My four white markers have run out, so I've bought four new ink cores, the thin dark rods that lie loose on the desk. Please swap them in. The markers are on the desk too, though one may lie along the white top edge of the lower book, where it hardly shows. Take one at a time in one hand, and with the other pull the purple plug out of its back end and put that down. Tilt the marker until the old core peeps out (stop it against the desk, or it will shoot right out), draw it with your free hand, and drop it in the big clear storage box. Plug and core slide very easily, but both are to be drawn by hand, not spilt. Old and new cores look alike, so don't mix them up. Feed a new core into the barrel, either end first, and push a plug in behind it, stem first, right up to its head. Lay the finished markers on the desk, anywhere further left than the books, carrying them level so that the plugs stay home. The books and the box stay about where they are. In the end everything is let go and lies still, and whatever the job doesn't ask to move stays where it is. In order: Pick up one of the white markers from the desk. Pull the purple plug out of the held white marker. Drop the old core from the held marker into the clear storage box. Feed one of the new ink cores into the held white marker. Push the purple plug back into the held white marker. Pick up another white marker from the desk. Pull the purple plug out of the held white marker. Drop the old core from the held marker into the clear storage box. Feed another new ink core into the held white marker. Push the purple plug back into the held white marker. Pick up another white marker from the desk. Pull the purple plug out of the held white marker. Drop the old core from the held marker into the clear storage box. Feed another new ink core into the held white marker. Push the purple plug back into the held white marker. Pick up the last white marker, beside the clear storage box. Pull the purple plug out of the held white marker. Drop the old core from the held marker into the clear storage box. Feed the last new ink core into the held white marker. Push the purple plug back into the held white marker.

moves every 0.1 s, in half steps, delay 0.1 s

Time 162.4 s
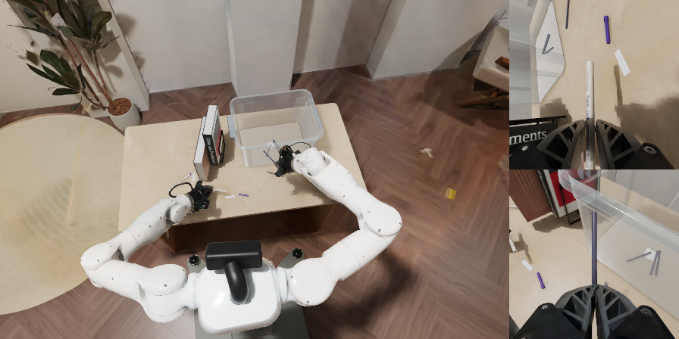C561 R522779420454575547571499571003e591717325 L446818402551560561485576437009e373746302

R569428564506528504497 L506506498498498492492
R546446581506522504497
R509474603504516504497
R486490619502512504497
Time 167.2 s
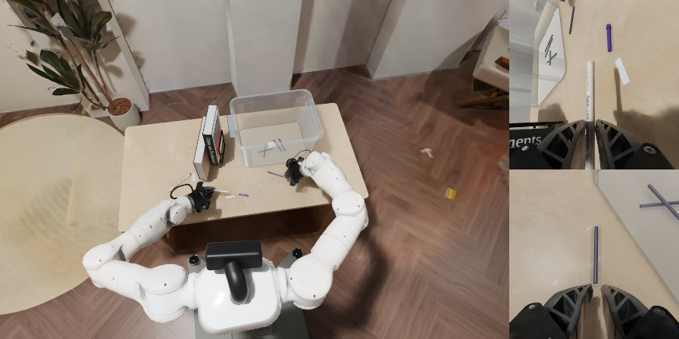C561 R531826424453585525534491594016e573731341 L447819402553559561488576436009e373747302

R486534507
R492528506
R498516504
R498508502
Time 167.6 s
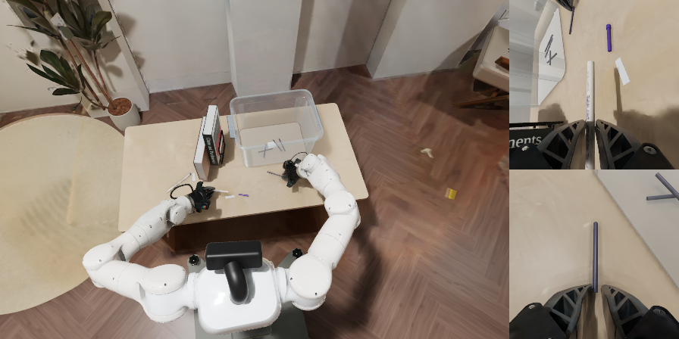C561 R529832426453585525535491593016e569735343 L447819402553559561488576436009e373747302

hold
hold
R498502500500500500484
R498502500500500500484
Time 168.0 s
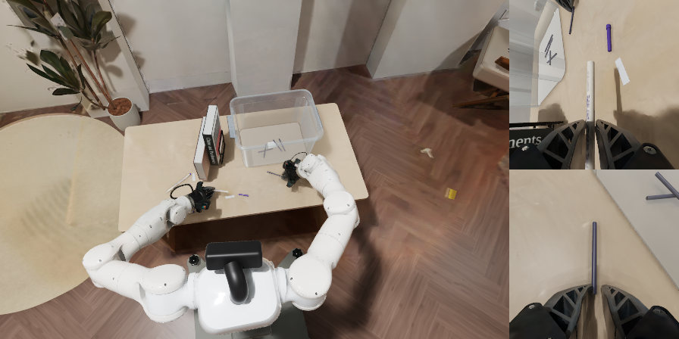C561 R528832426453584526535491593010e568735343 L447819402553559561489576436009e373747302

R500502500500502500495
hold
hold
hold
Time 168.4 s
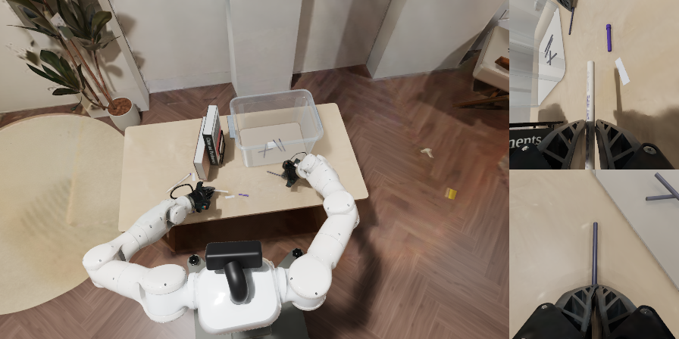C561 R528832426453584526535491593004e569735343 L447819402553559561489576436009e373747302

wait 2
R502492498
R500484498
R485472489502496506496
R471462482503494510496
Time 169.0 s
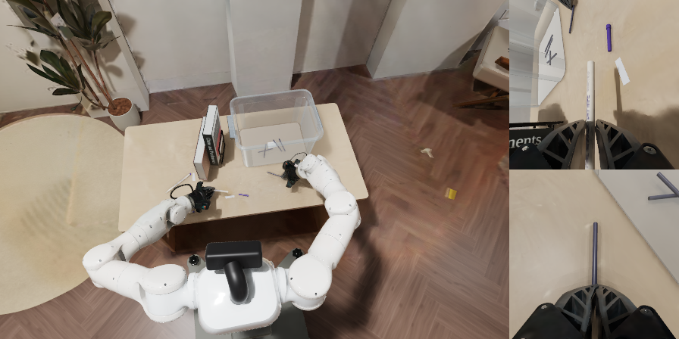C561 R527831424452584525535492593004e571734342 L447819402553559561489576436009e373747302

R446470467505492518496
R424478454507490524496
R415492439505488528496
R411498435502488530496
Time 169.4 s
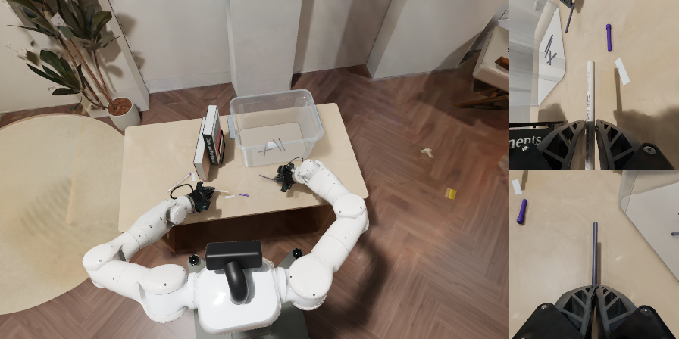C561 R514827415438575524529494595004e576734339 L447819402553559561489576436009e373747302

R411500433503488528496
R411498435503488528496
R413496439501488528496
R415498443501488526496
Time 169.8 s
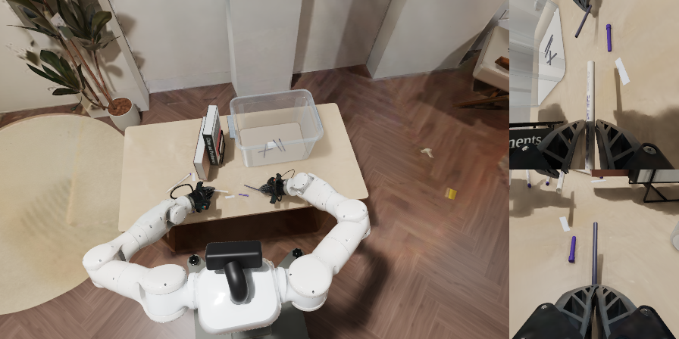C561 R496827401422560519522498598004e577738337 L447819402553559561489576436009e373747302

R426498460501490520496
R439498475499494514496
R462496494502498506496
R476496503
